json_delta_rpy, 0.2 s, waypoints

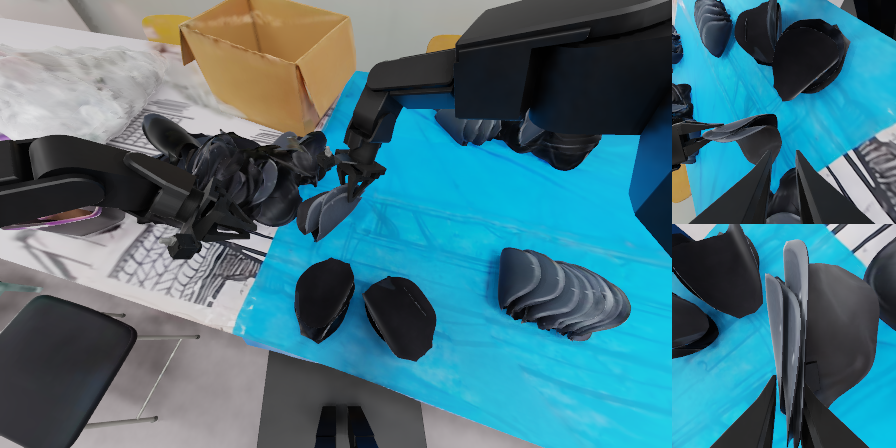R 532 -6 148, -40 24 -88, 79 58 -20, 17. L 412 186 204, -6 -69 -72, -44 66 -61, 20. Base. Camera 216 25 569, 50 0 -87, 0 -100 0

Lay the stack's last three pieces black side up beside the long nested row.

{"right": {"position": {"x": 2.7, "y": -13.7, "z": 0.2}, "rotation": {"roll": -0.3, "pitch": -2.5, "yaw": -3.8}, "grip": 0.00}, "left": {"position": {"x": -0.3, "y": 0.1, "z": -0.1}, "grip": 0.21}}
